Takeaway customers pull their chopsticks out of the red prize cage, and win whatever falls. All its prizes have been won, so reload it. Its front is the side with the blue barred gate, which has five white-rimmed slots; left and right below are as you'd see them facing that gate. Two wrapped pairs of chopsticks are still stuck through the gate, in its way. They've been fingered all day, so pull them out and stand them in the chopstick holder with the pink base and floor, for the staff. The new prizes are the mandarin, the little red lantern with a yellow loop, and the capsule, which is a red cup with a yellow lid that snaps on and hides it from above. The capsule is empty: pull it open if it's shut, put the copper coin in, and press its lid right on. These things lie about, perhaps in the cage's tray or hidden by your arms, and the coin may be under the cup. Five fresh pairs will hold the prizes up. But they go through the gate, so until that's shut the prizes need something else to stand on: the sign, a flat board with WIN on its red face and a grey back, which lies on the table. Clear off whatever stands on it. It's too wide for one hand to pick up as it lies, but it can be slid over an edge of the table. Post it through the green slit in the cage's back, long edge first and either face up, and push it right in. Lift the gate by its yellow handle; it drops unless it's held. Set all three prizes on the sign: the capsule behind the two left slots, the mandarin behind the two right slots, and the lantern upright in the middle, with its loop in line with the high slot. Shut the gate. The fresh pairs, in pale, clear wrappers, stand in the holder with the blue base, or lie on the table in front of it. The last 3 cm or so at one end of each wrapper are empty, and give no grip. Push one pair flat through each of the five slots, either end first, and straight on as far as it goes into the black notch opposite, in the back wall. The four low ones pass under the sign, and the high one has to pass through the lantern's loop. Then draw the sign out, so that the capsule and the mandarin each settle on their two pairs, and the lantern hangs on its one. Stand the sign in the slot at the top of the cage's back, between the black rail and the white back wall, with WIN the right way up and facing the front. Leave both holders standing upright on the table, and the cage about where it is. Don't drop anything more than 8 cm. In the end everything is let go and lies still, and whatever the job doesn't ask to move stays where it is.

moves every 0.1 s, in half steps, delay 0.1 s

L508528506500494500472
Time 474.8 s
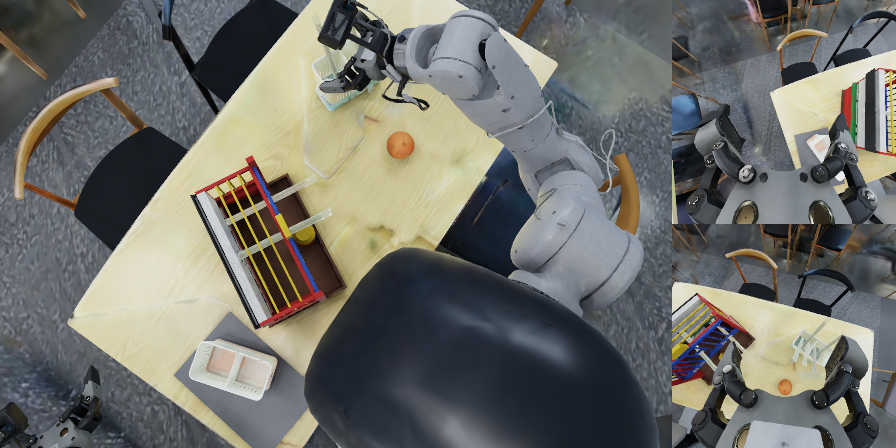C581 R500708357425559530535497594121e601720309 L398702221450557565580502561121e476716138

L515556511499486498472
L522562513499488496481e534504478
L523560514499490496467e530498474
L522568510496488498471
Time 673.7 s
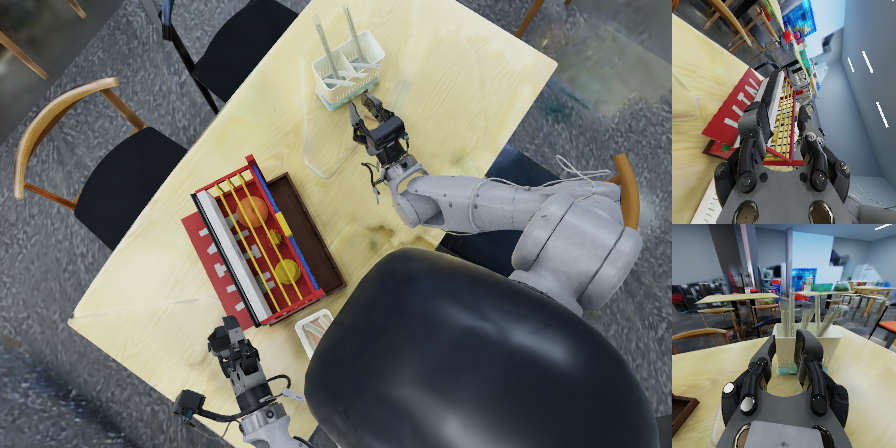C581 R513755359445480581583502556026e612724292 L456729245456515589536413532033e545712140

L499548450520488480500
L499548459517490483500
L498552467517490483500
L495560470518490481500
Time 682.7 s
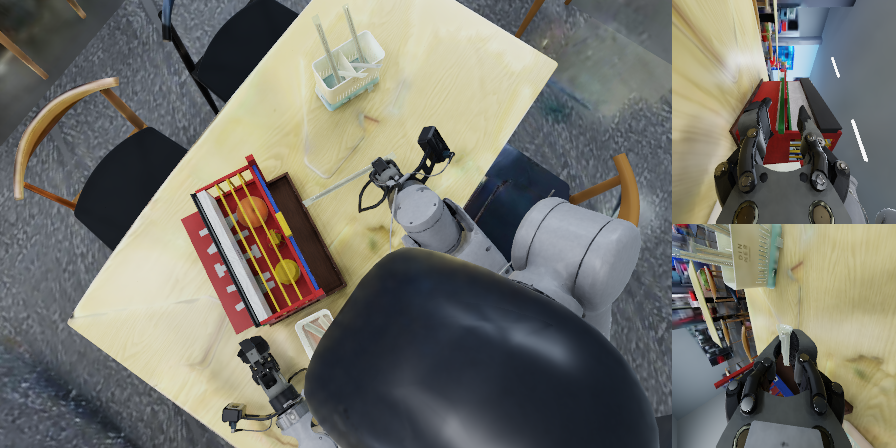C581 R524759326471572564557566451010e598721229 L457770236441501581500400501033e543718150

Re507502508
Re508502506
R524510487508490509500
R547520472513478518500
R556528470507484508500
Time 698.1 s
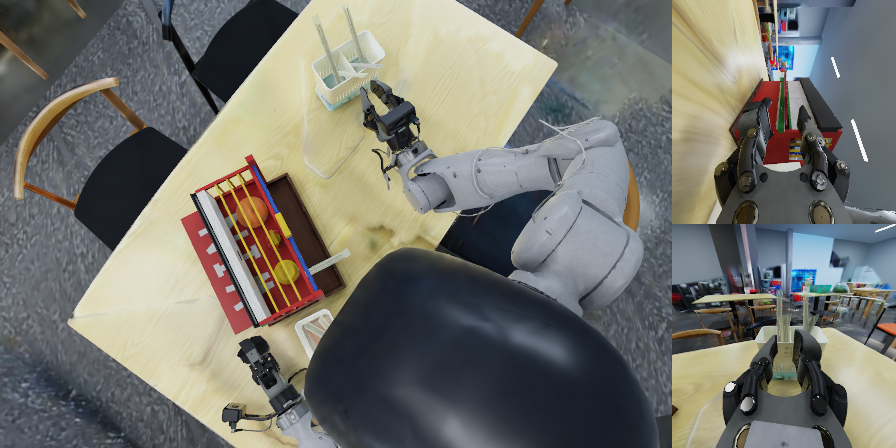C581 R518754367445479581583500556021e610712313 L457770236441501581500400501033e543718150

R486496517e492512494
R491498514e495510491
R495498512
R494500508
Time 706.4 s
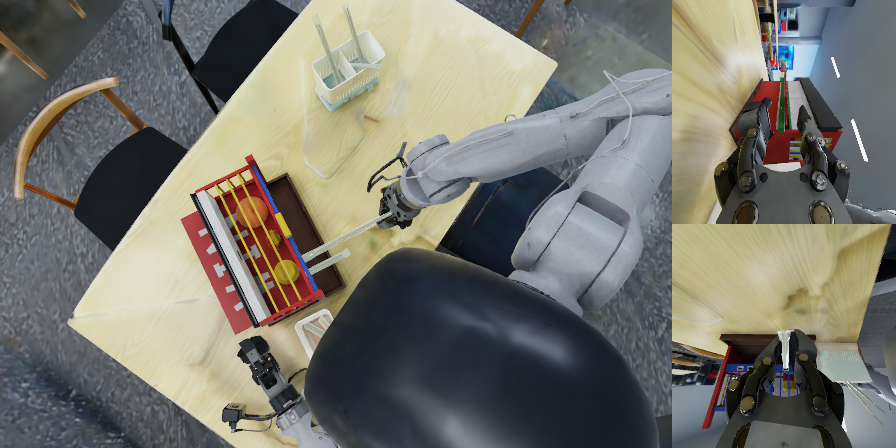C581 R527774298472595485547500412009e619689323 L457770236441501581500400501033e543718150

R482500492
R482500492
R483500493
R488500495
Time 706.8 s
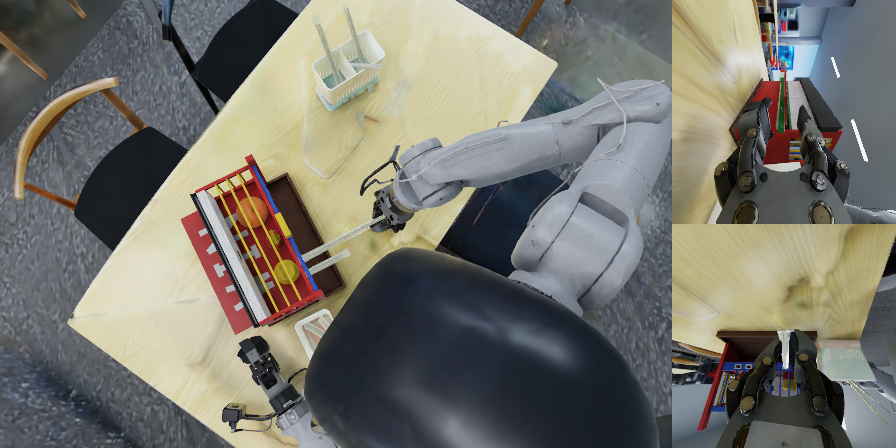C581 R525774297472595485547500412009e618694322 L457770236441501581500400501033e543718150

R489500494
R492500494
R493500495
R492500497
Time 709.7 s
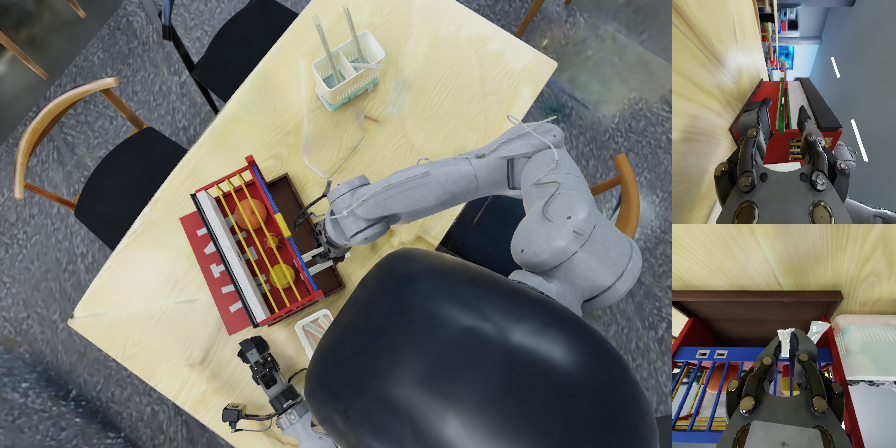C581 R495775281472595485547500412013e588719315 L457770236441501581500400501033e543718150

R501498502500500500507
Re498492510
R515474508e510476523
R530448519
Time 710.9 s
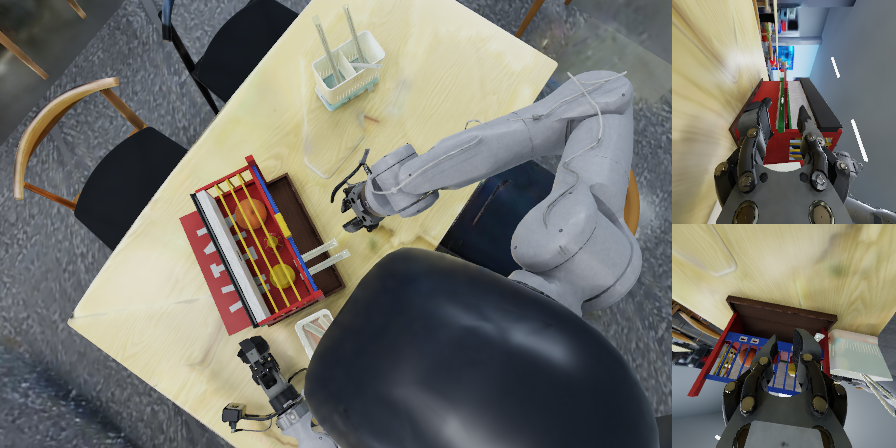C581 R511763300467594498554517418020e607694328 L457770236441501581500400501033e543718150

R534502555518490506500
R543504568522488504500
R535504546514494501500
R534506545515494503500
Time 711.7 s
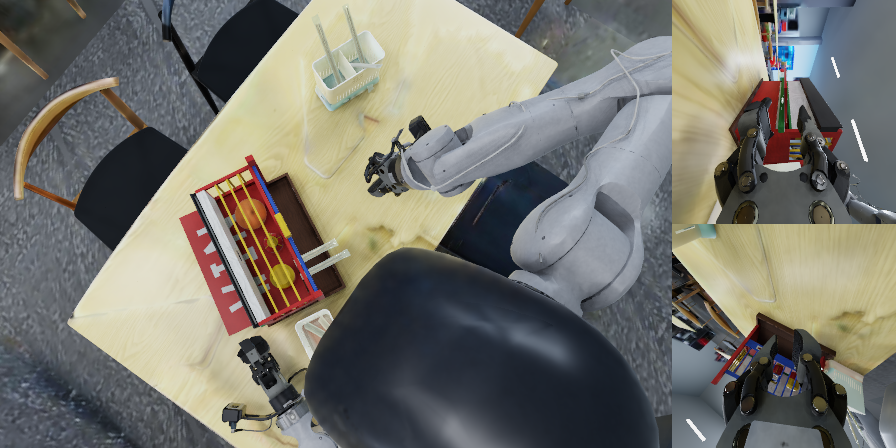C581 R523764322458589518564543436020e618674329 L457770236441501581500400501033e543718150

R524504546534486497500
R519504537536486495500
R512502532536488495500
R508504525533488495500
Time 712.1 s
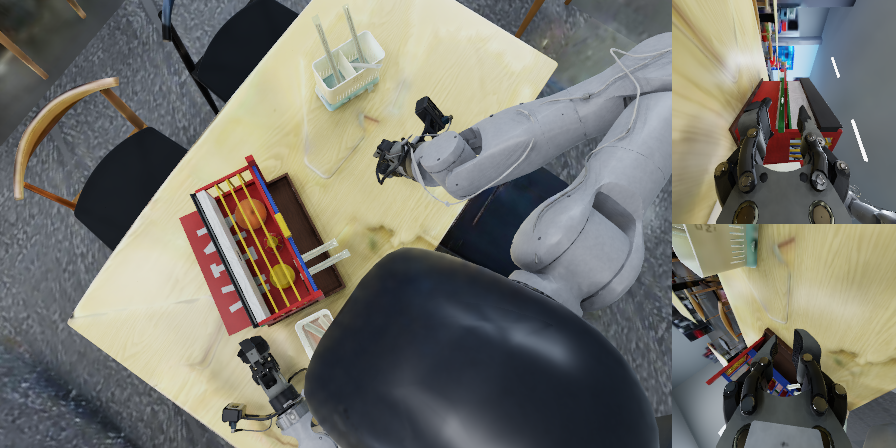C581 R526764332458582538570556456020e618672328 L457770236441501581500400501033e543718150

R504504520533488495500
R504506520534488494500
R503506519534490494500
R503506519534490494500
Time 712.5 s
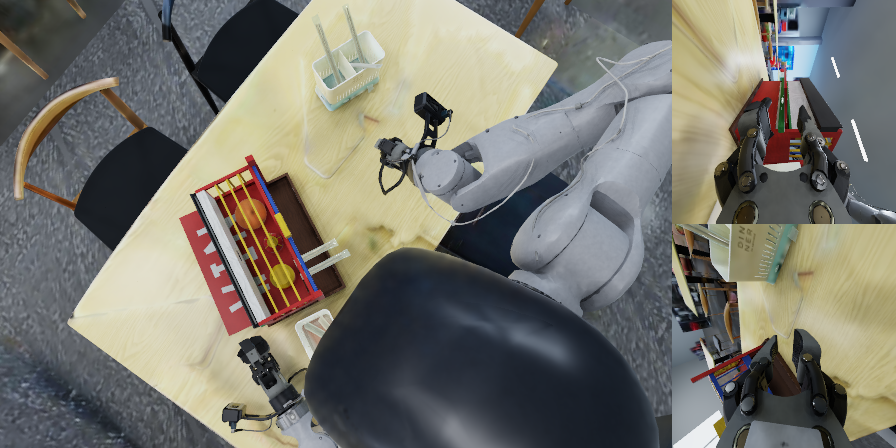C581 R526764337456571555575563479020e618678328 L457770236441501581500400501033e543718150

R502506517534490494500
R503506519533490492500
R503506519533490492500
R501504520536490493500
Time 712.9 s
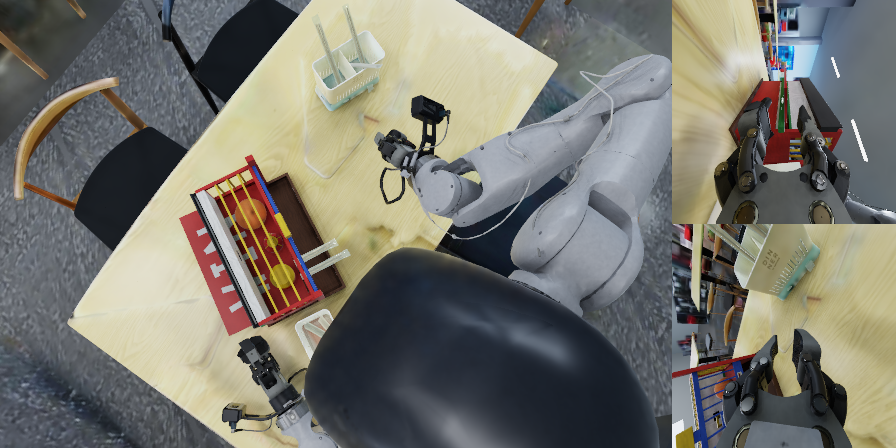C581 R526763342454557568578562501020e617685326 L457770236441501581500400501033e543718150

R501504520536490493500
R501502520536490493500
R504500523536492493500e503532482
R504500523535492491500e504532480
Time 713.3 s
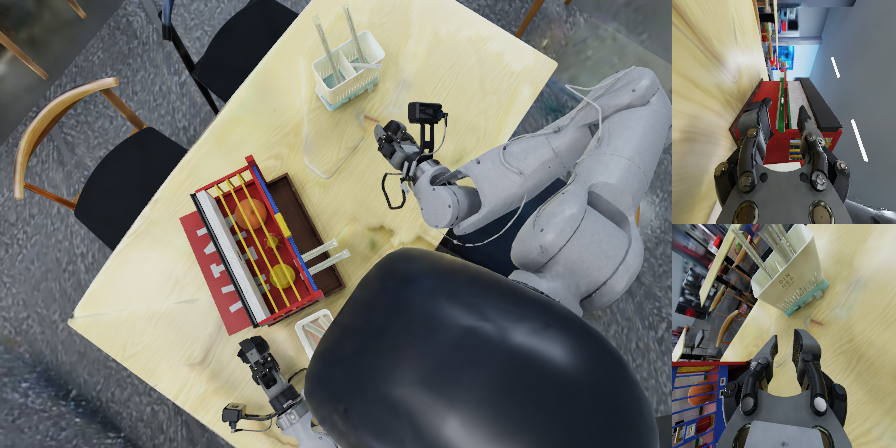C581 R526763347451541577580556521020e616690325 L457770236441501581500400501033e543718150

R507500523535494491500
R508498525536494493500
R505494524537494491500
R507492526536496490500
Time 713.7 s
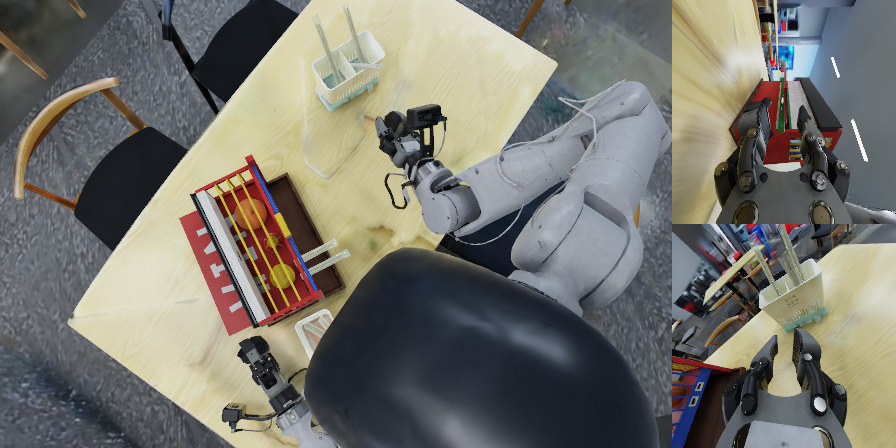C581 R527761352448520583581542541020e616696321 L457770236441501581500400501033e543718150

R505488527537498491500
R506486529537498491500e503526482
R506484529537498491500e506524479
R511484531536500490500
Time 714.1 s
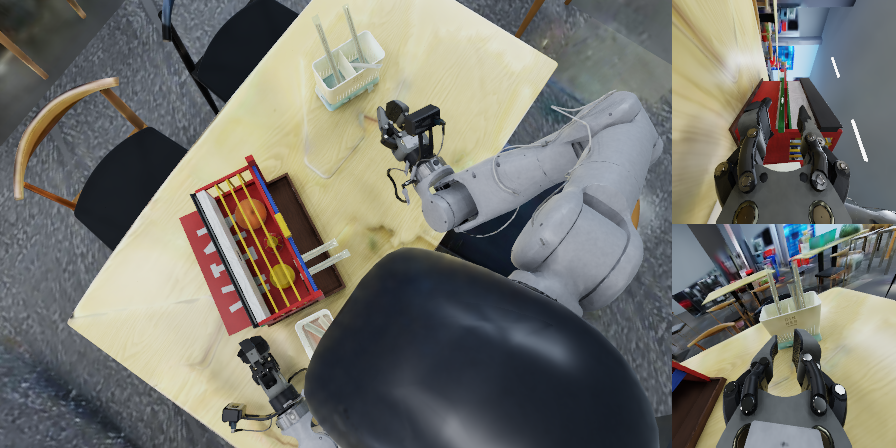C581 R527757357447502585582526551020e615700320 L457770236441501581500400501033e543718150

R511484531538500488500
R509480532539500490500
R502490527526500493500e500522482
R496500522513502497500e503522479
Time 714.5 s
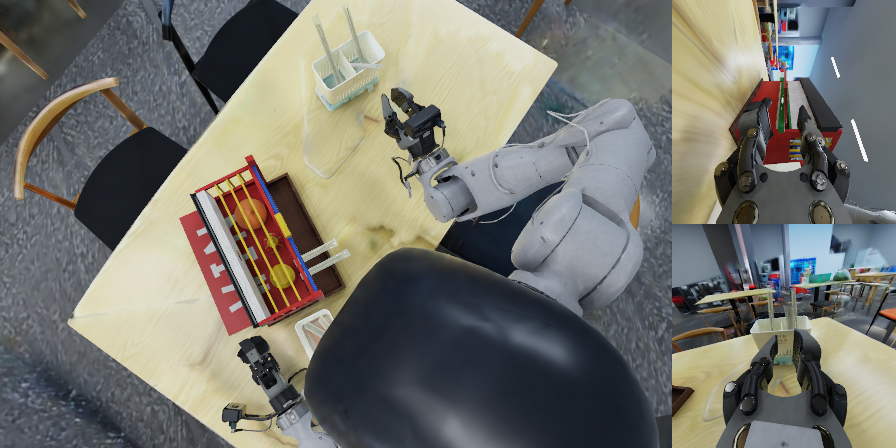C581 R529754363445484582582507556020e614703318 L457770236441501581500400501033e543718150

R499504520507504499500
R497504515
R495502515504500499500
R493500514
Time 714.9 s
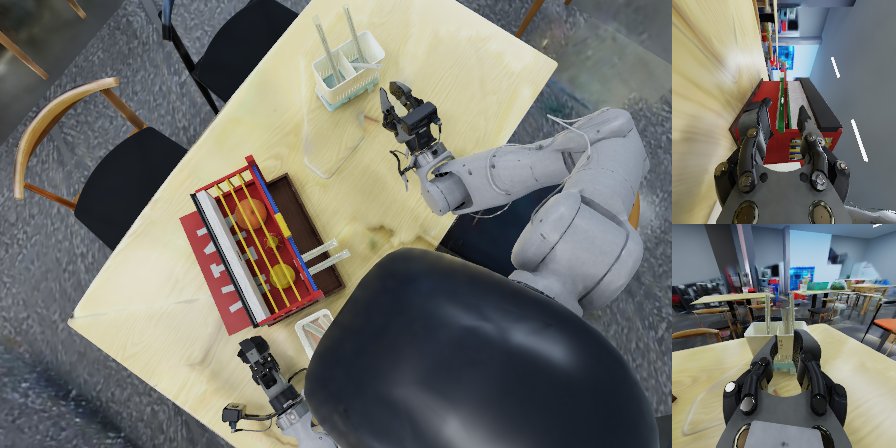C581 R528754367446480582583502556020e614707315 L457770236441501581500400501033e543718150

R495502512504500499500e503514485
R495500510e504516480
R502504509503502500500
R501502504
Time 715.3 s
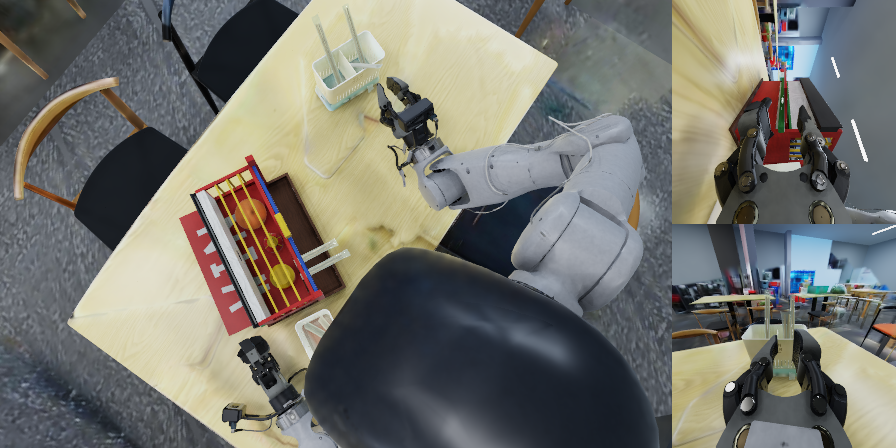C581 R527754369445478581583500556020e614708313 L457770236441501581500400501033e543718150

hold
hold
hold
R491496514
R483494526
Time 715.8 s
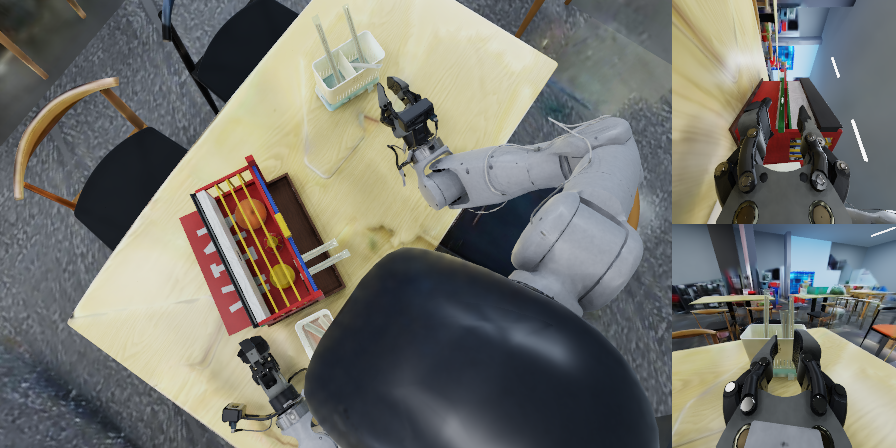C581 R527754369446478581583500556020e614709313 L457770236441501581500400501033e543718150

R481494527
R484494522
R489496518
R491498514e499506493
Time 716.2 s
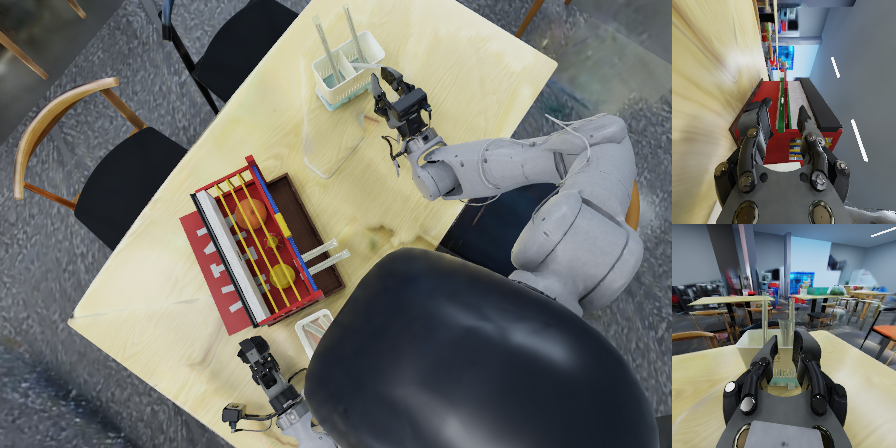C581 R523753374446477581583500556020e612710314 L457770236441501581500400501033e543718150

R492500512e501508492
R496500511
R495500510
R492498509
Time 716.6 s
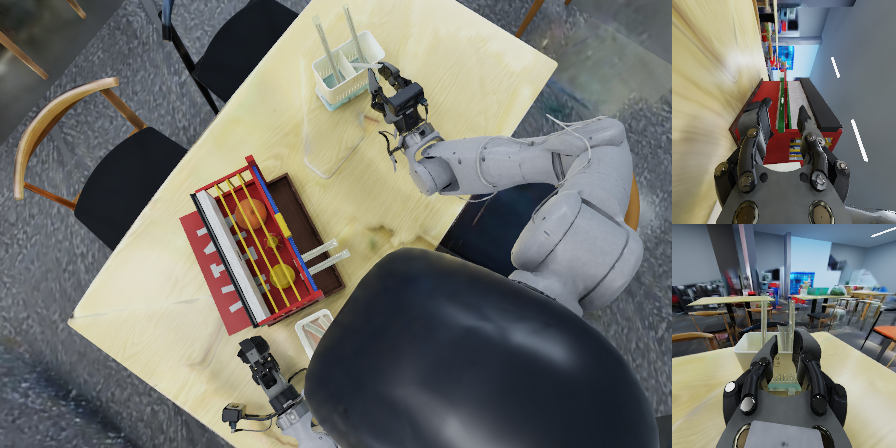C581 R522753376446477581583500556020e611710314 L457770236441501581500400501033e543718150

R494498508
R497500505499500498495
R498500501499500498495
R500500500500500500490
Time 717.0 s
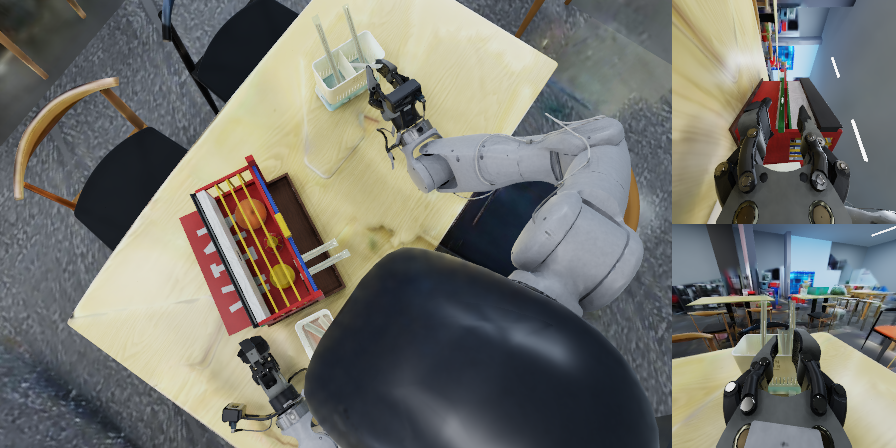C581 R521752377446478581583500556017e611711314 L457770236441501581500400501033e543718150

R501500502500500500492
R501500502500500500493
R500500500500500500495
R500500500500500500495
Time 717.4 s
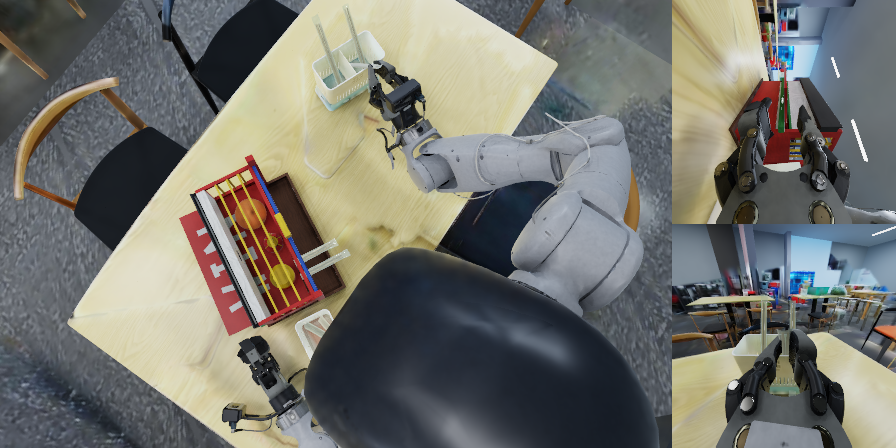C581 R521752377446478581583500556009e611710314 L457770236441501581500400501033e543718150

R501500502500500500495
R501500502500500500505
hold
hold
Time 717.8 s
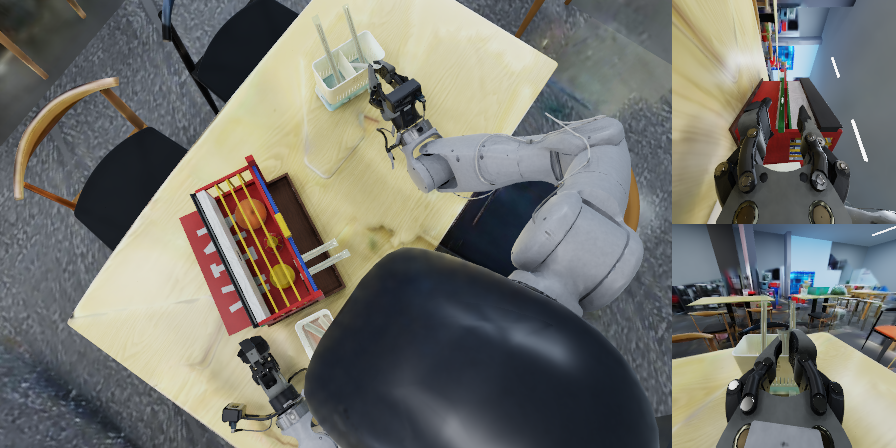C581 R521752377446478581583500556009e611710314 L457770236441501581500400501033e543718150

hold
R503476497
R505454493
R508418488
R511398482
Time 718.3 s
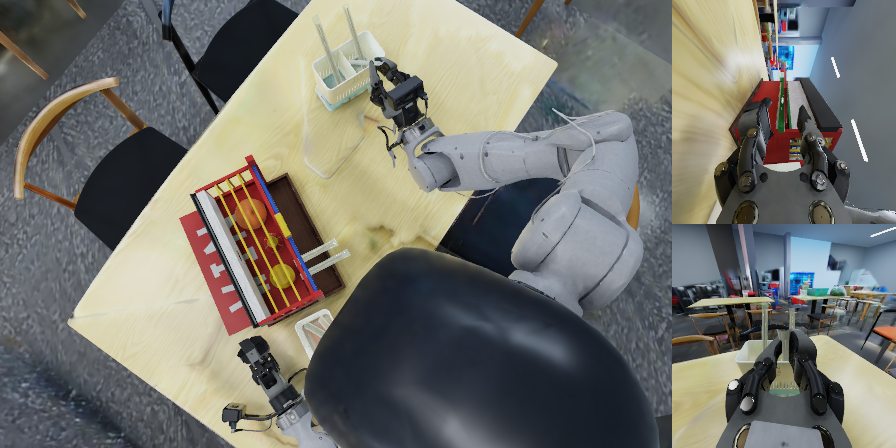C581 R522744376446478581583500555009e614704317 L457770236441501581500400501033e543718150

R511384480
R511384480
R506412482489500502500
R500440484477500507500e514434517
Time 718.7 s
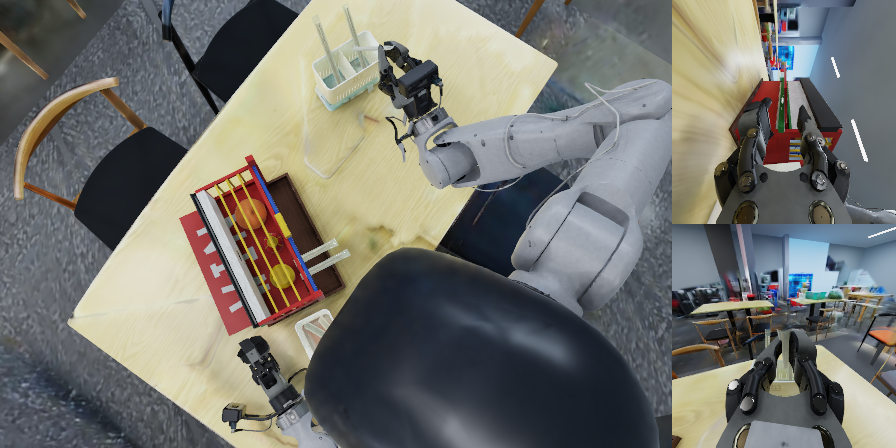C581 R524723374447480583584503554009e620689322 L457770236441501581500400501033e543718150

R495466485469502511500e509452511
R492484488465502512500
R491490489464502513500
R491488489465502512500
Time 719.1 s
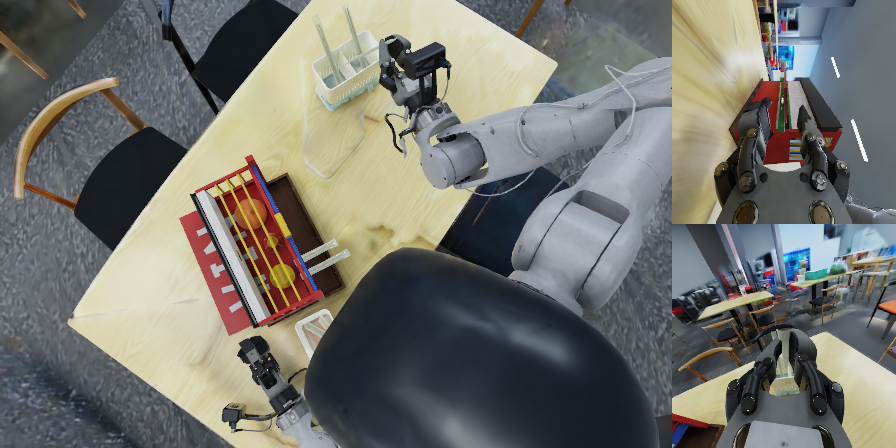C581 R524719372451497587584524548009e621678326 L457770236441501581500400501033e543718150

R491490489465502512500
R489490491466502513500
R489490491466502513500
R489490491467502510500
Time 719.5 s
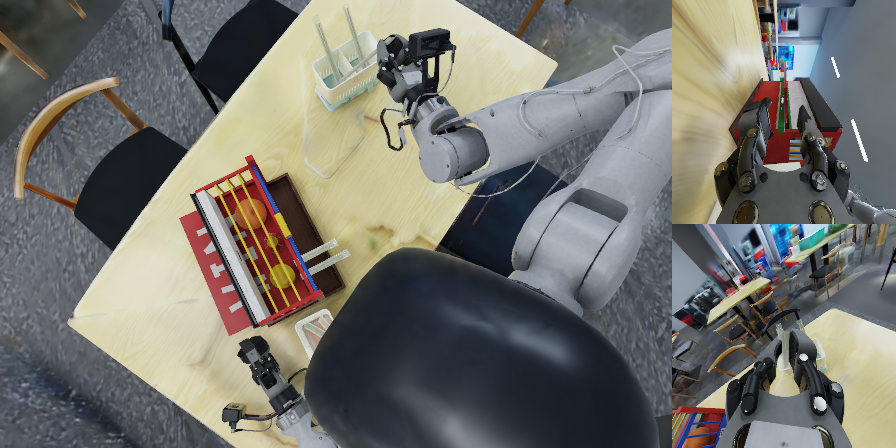C581 R523720371454516587582544536009e617665329 L457770236441501581500400501033e543718150

R488488492468502509500
R488490492468502512500
R489494491466504513500
R492496491467504510500
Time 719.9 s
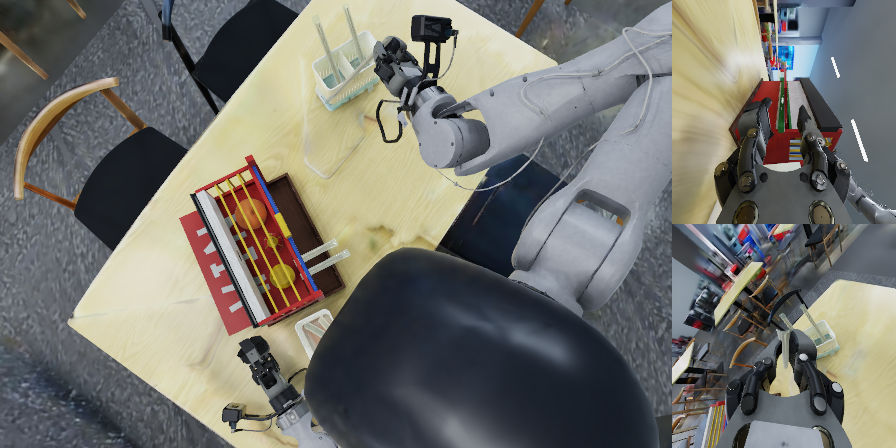C581 R522719369454532583579556522009e614654331 L457770236441501581500400501033e543718150

R494520478467506508500
R499542469466510503500
R500562457464510502500
R497562457466510503500
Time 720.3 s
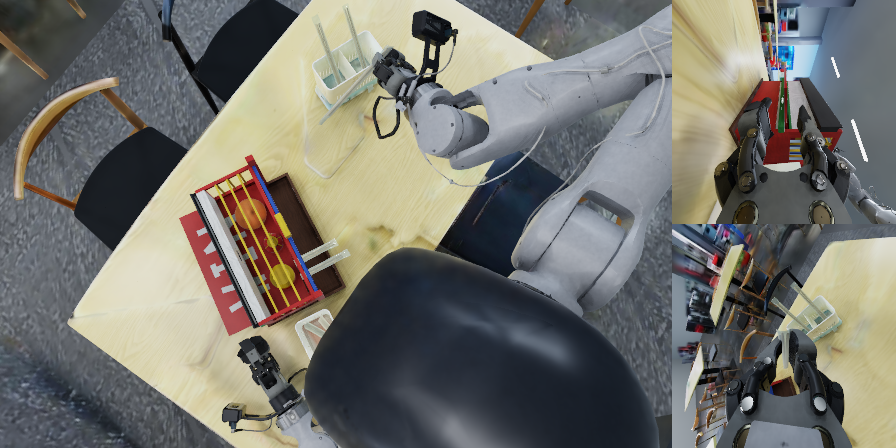C581 R521727364458552575578563500009e615654330 L457770236441501581500400501033e543718150

R498548467474508501500
R498548470474508501500
R498558464469510501500
R501548470476508500500
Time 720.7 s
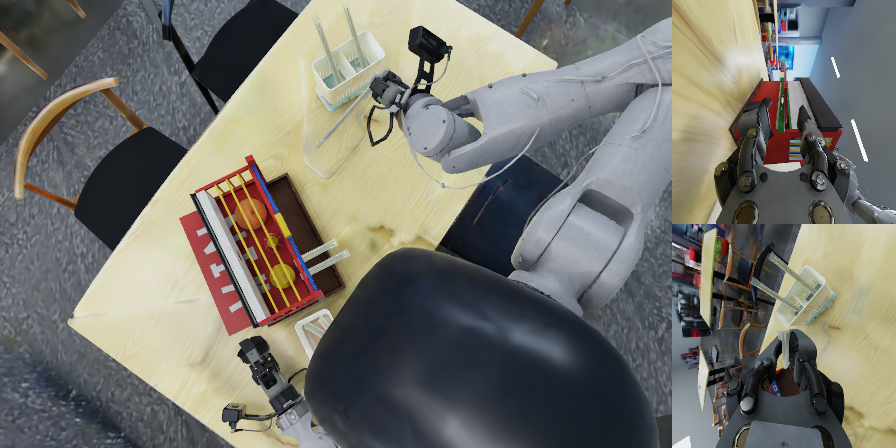C581 R522737357463566565577561483009e617665329 L457770236441501581500400501033e543718150

R499546469476508503500
R501556465470510502500
R499546472476508500500
R498542470474508501500
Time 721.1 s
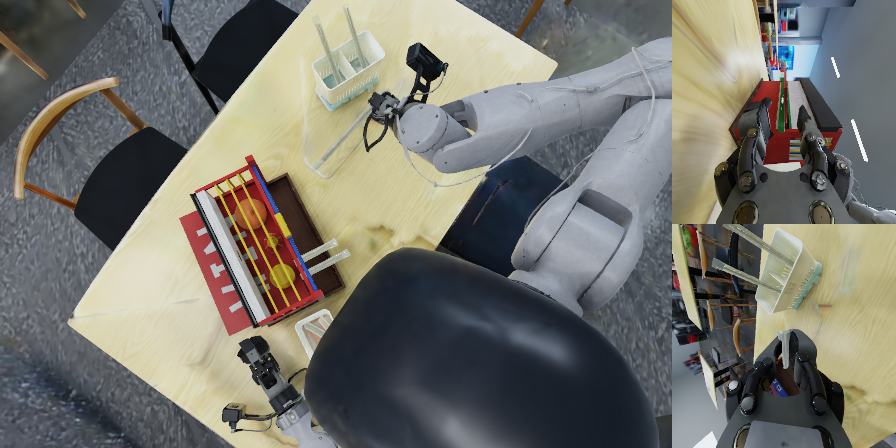C581 R522747351466576556576557468009e619676327 L457770236441501581500400501033e543718150

R496550461467512502500
R496554459463516500500e497566481
R494550460464516502500
R491544463464516502500
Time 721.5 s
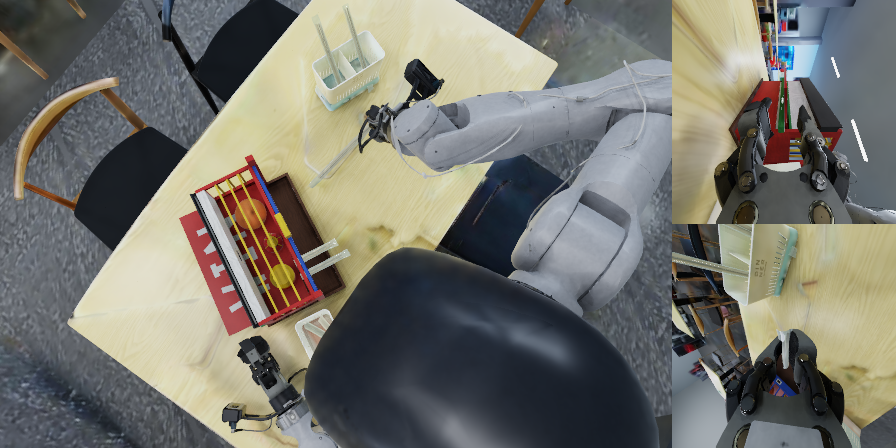C581 R521757344470587539571548448009e618687325 L457770236441501581500400501033e543718150

R491544463464516502500
R490538464464518502500
R493536464464518502500
R490534467464518502500
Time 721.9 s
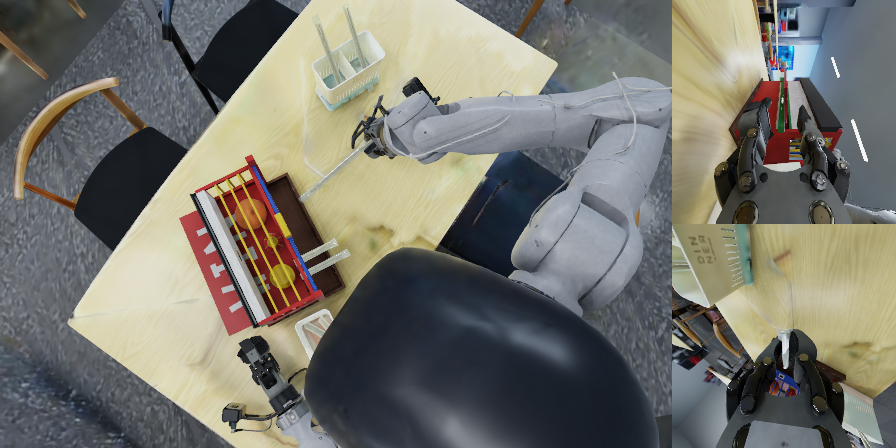C581 R520765336474595519563532430009e616695322 L457770236441501581500400501033e543718150

R490534467464518502500
R493518480480510501500
R496516483483508502500
R494518478479510500500
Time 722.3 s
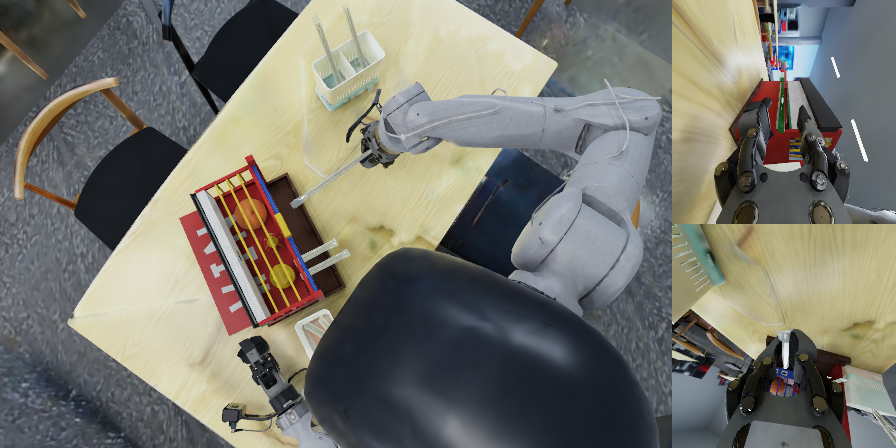C581 R519769331474596504556519419009e614699321 L457770236441501581500400501033e543718150

R494520478479512500500
R494512487487506501500
R496510490490506501500
R497510487489506502500
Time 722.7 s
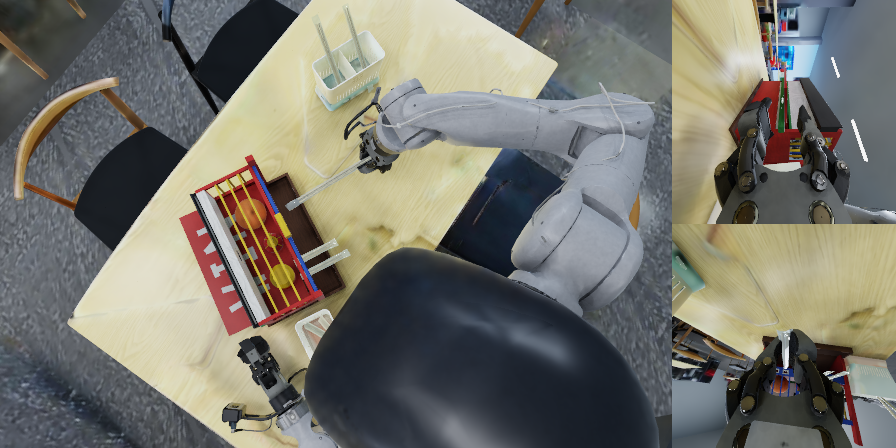C581 R519772329474597496551510415009e613701320 L457770236441501581500400501033e543718150

R497510487487506501500
R498510489489504499500
R496508490492504499500
R498510489492504499500
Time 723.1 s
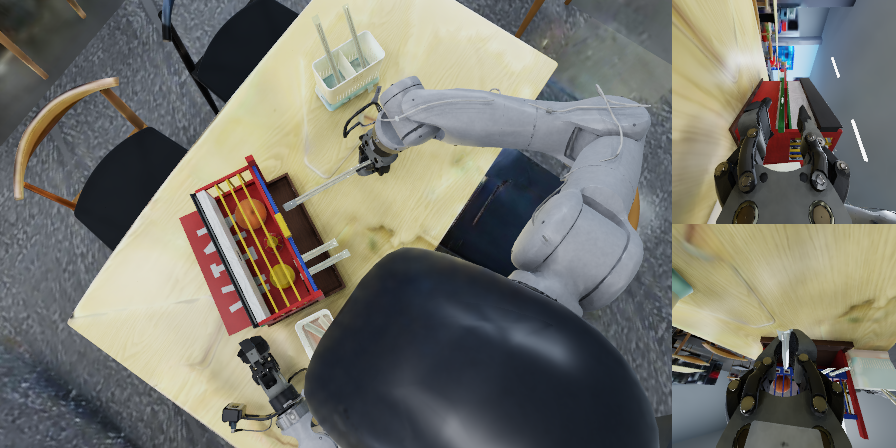C581 R518774327474596489548503412009e612703320 L457770236441501581500400501033e543718150

R498510489490504501500
R498506491493502501500
R499502496
hold
